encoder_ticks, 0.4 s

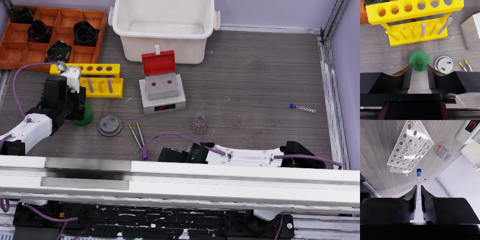R joints 73 75 47 -58 35 -36, 161 -165 117, 57 -10 -82, 79 33 51, 11. L joints -6 75 35 -3 0 0, 332 268 82, 73 -9 -68, -11 -99 1, 43. Camera -391 -88 1284, 50 2 -87, 5 -100 0
2874,2900,2581,1383,2450,1644,11,1978,2901,2451,2013,2052,2052,43

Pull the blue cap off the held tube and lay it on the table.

2961,2728,2359,1885,2627,1744,0,1908,2860,2559,1756,2295,1880,30
